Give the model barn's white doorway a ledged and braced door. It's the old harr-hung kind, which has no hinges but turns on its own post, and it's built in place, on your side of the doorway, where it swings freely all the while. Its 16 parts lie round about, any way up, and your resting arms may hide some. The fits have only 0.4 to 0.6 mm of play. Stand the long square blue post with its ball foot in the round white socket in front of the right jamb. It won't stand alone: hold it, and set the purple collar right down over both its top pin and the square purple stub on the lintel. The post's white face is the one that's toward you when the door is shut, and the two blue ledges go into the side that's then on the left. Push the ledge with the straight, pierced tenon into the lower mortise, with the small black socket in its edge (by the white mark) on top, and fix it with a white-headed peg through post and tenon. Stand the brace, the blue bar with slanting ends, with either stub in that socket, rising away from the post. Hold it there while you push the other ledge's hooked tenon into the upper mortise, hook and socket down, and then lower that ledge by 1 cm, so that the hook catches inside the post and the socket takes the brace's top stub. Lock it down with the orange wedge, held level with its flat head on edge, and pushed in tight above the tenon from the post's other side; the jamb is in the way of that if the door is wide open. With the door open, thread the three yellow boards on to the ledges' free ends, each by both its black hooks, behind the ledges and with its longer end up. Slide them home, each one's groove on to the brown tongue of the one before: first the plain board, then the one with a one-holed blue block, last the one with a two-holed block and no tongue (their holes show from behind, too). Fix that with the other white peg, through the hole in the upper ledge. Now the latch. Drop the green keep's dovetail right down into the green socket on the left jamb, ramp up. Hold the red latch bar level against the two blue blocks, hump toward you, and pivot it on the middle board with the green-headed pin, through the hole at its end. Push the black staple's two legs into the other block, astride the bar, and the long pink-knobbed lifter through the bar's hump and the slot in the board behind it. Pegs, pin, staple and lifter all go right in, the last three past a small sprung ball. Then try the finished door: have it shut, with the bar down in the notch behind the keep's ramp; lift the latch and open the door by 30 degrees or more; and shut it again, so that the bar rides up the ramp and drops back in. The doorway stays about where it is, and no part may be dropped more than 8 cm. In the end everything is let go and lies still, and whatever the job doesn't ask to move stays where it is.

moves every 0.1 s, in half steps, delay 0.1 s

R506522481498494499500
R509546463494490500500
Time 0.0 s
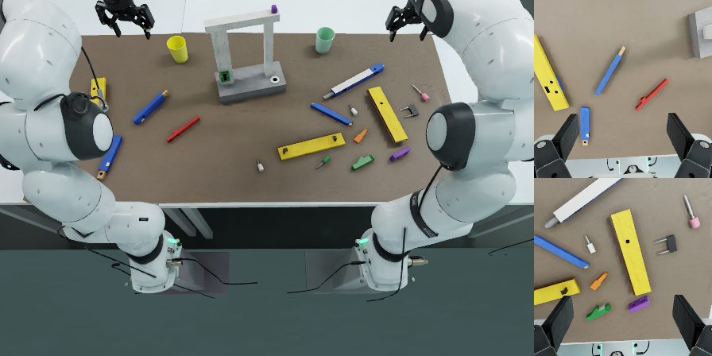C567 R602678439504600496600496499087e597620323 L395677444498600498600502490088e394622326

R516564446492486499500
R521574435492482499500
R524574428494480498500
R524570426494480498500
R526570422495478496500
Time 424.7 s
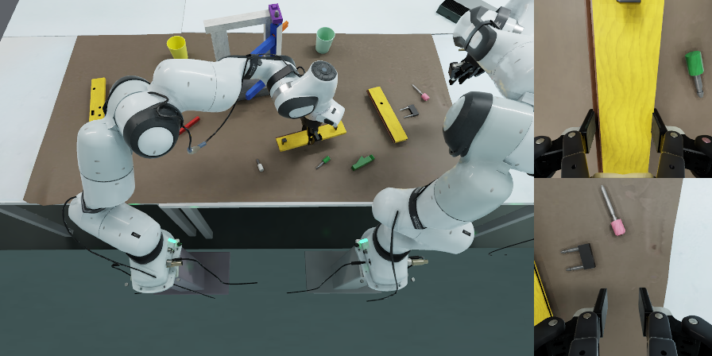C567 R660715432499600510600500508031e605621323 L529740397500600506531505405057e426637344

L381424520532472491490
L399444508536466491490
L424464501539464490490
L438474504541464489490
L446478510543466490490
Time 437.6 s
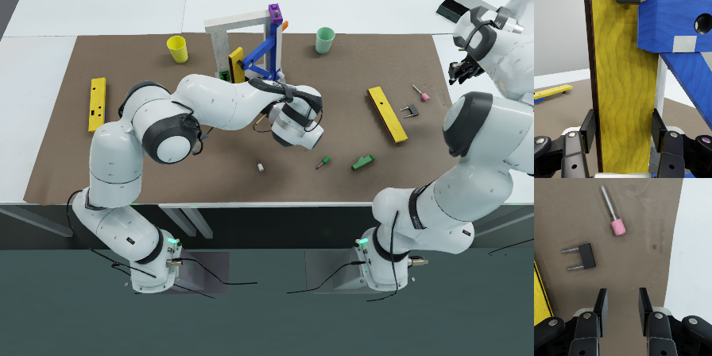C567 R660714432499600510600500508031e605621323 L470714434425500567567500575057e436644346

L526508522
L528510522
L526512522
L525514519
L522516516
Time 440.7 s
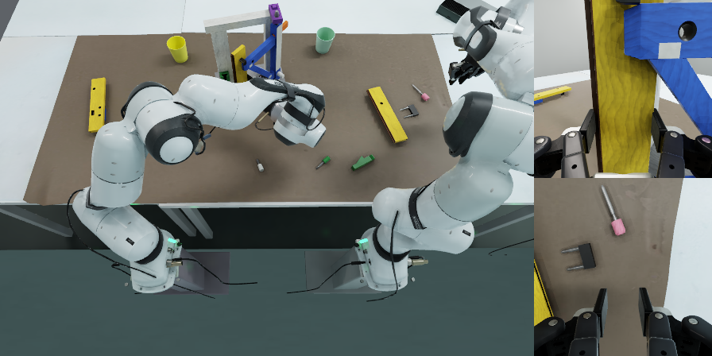C567 R660714432499600510600500508031e605621323 L472713435426500567567500574057e436644346

L484498487
L488498493
L492500499
L497502501
L501504503
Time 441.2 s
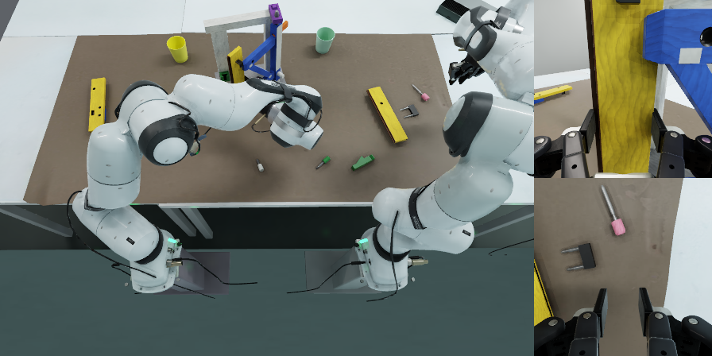C567 R660714432499600510600500508031e605621323 L469712433426501567567499574057e435642345

L504504502
L504504500
L504504502
L504502502
L504502502
L504502502
L504502502
L504502502
L504502502
L504502502
L504502502
L504502502
L504502502
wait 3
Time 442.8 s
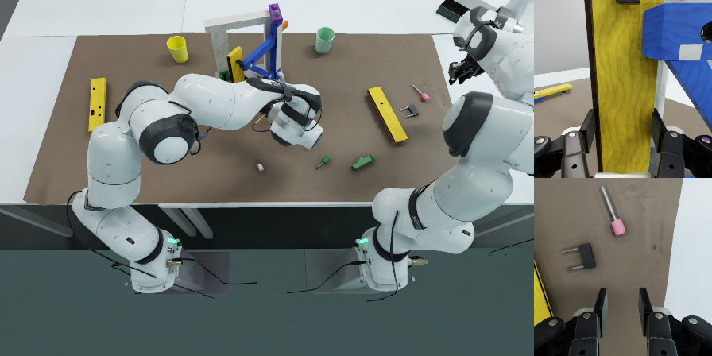C567 R660714432499600510600500508031e605621323 L469713433426502567567499574057e435642345

hold
L499496497
L499496497
L499496497
hold
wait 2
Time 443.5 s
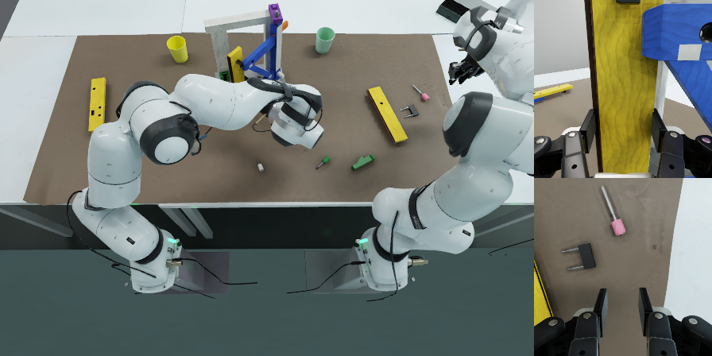C567 R660714432499600510600500508031e605621323 L470713433425501567567499575057e435643346

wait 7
L498500499
L499500497
L500502496502500501490
L502504496
L503508497
L505510498502498501490
L505512498
L506514500
L508516501
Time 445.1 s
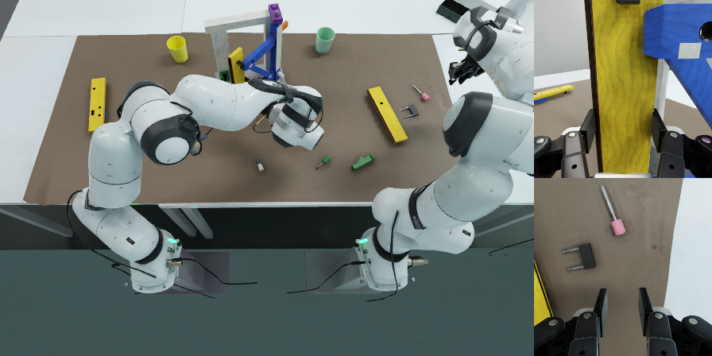C567 R660714432499600510600500508031e605621323 L470713432425500566566500575057e436643346

L507514503503496499490
L507512503
L507510505
L507508505
L505506504
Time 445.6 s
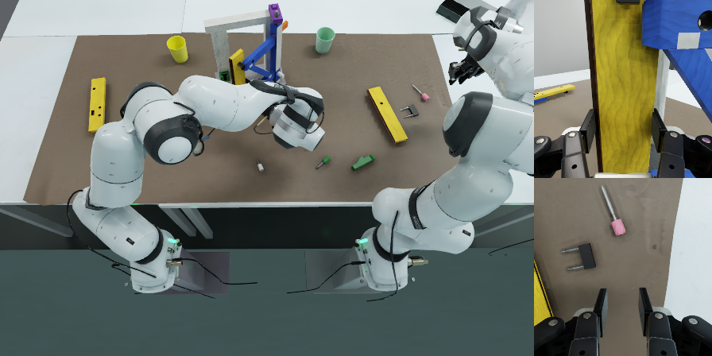C567 R660714432499600510600500508031e605621323 L470714432425500566566501575057e437644346

L505506504
L504504502
L504504502
hold
hold
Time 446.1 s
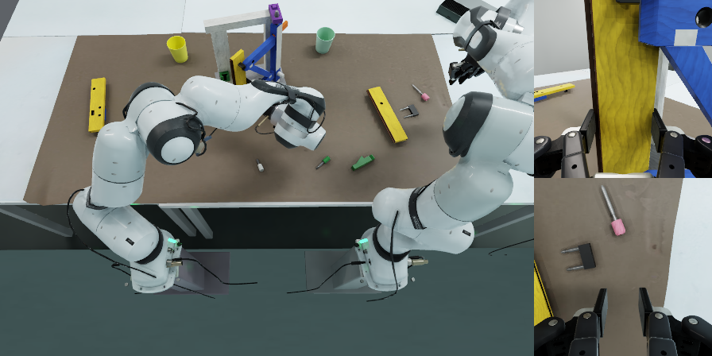C567 R660714432499600510600500508031e605621323 L471715433424500565565499576057e437645347

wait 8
L499500502
L502500505
L504500506
L507500509
L511500511
L512502514
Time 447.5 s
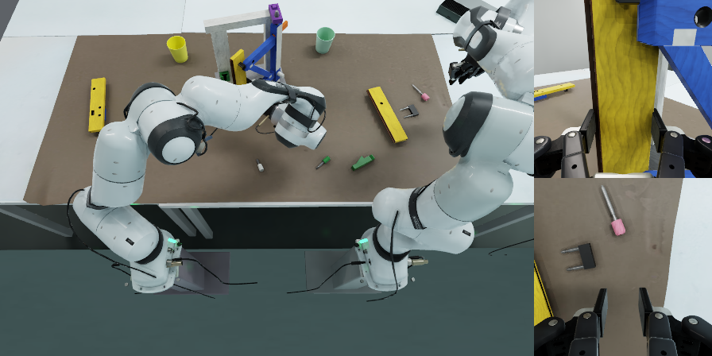C567 R660714432499600510600500508031e605621323 L471715433424500565565498576057e438646347

L514502514
L514504514
L515504515
L517504516
L516504518
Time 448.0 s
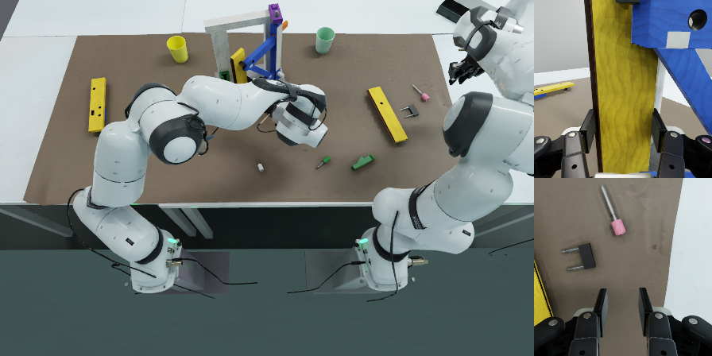C567 R660714432499600510600500508031e605621323 L472715434423500564564497577057e438647348

L518502518
L515502517
L514500514498504506490
L512500514498504506490
L512498512498504506490
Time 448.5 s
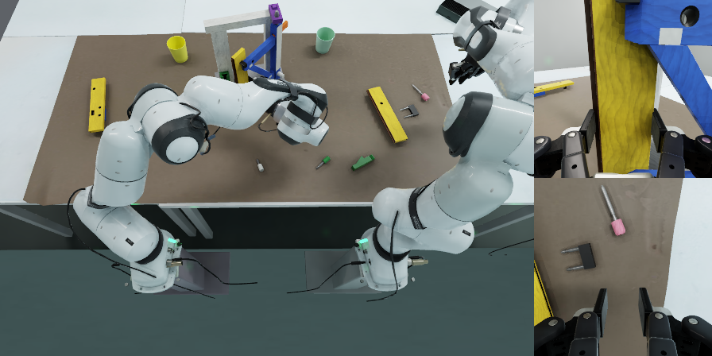C567 R660714432499600510600500508031e605621323 L473715435423501564564497577057e439648348

L512498512498504506490
L512498512498504506490
L511500511
L507500509
L504500506
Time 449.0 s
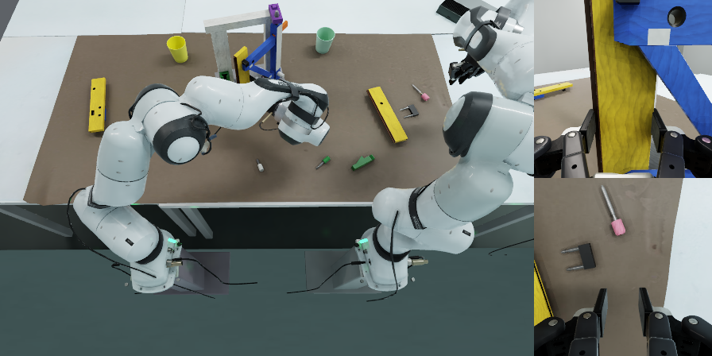C567 R660714432499600510600500508031e605621323 L474715436424500565565499576057e439648348

hold
hold
hold
hold
L498500499500500500514
L499500497500500500507
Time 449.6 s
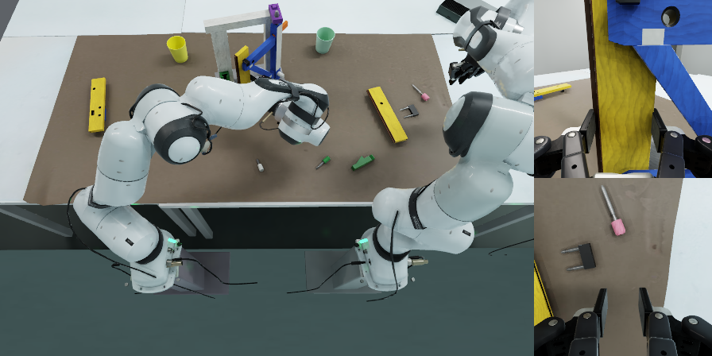C567 R660714432499600510600500508031e605621323 L474715436424500565565499576057e440649349

L499500497500500500507
hold
hold
hold
hold
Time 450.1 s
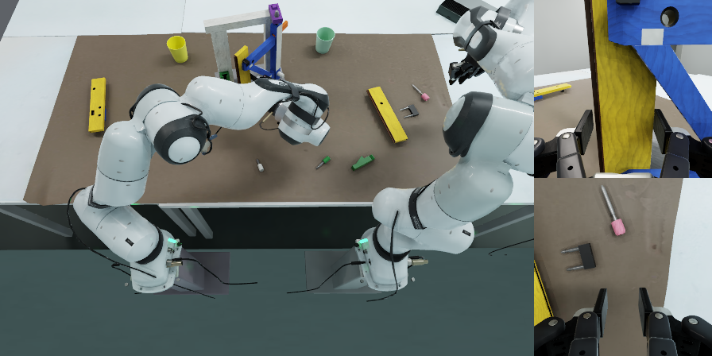C567 R660714432499600510600500508031e605621323 L474715436424500565565499576064e440649348

L519500480
L541500463
L559500447
L570502436
L551506450
L526508470497494497500
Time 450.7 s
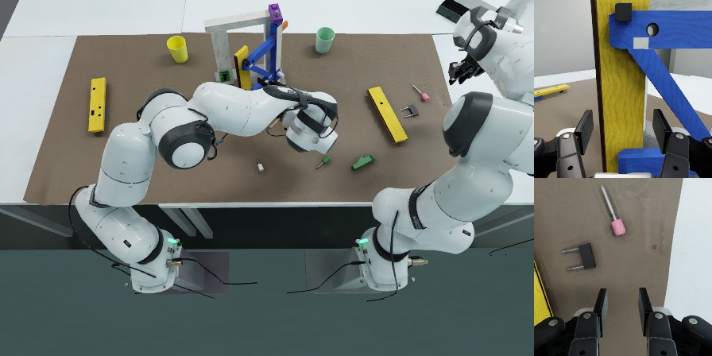C567 R660714432499600510600500508031e605621323 L484714429426497568568499574064e443650346

L497490481484502496500
L479468483474512496500
L471446477464524494500
L459428468460532492500
L448416459458534491500
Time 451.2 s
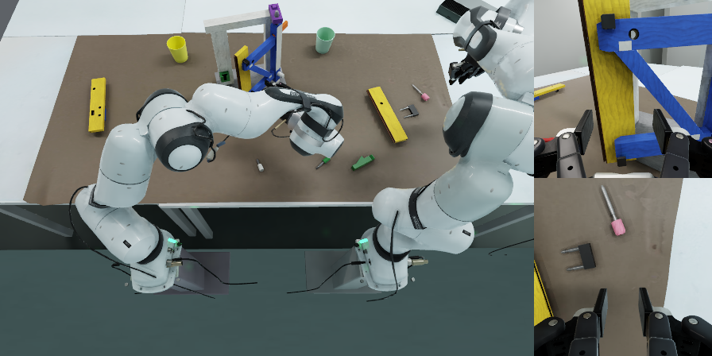C567 R660714432499600510600500508031e605621323 L488710428433507574574508567064e439644341

L439412453459536494500
L436418450461536495491
L436426450463536495491
L437432448463536495487
L439434449463536495495
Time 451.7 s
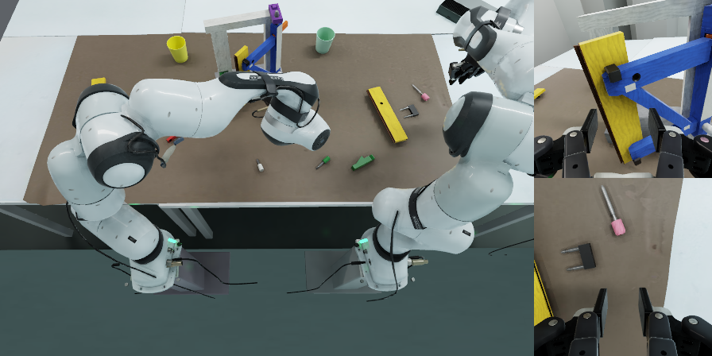C567 R660714432499600510600500508031e605621323 L485695424453529583588520543055e418626323

L441434449465534496490
L443434450465534496494
L445436451466532494490
L446438452464532494495
L450440453464532492491
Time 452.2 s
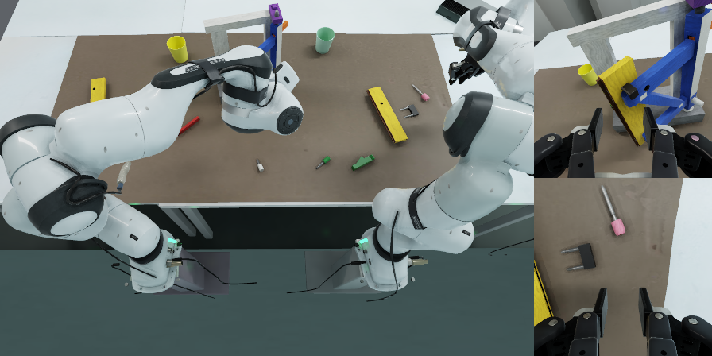C567 R660714432499600510600500508031e605621323 L480681419473550582595527515041e400620302

L455442451464534492495
L462446452464534492493
L468450452463534491500
L474462463463534491500
L480472474463534489500
